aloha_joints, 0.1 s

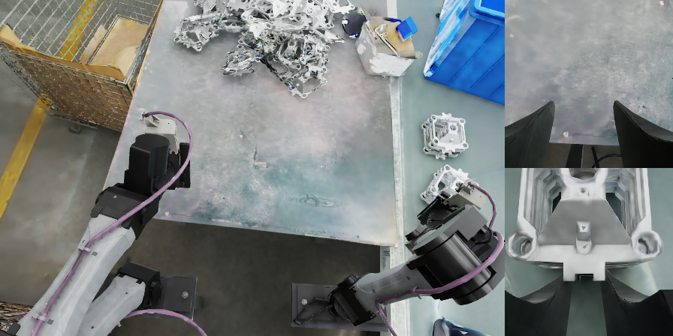R joints -54 105 26 48 -16 -9, 258 -510 1, 70 -50 -51, -58 -81 -1, 27. L joints -15 56 40 -27 -11 -9, 278 185 154, 75 -1 -66, -1 -100 0, 58. Camera -24 -14 875, 39 2 -92, 5 -100 1
[-0.254, 0.973, 0.705, -0.464, -0.185, -0.162, 0.67, -0.935, 1.837, 0.450, 0.832, -0.271, -0.160, 0.31]

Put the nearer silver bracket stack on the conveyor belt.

[-0.254, 0.973, 0.705, -0.464, -0.185, -0.162, 0.67, -0.936, 1.843, 0.446, 0.836, -0.268, -0.161, 0.00]
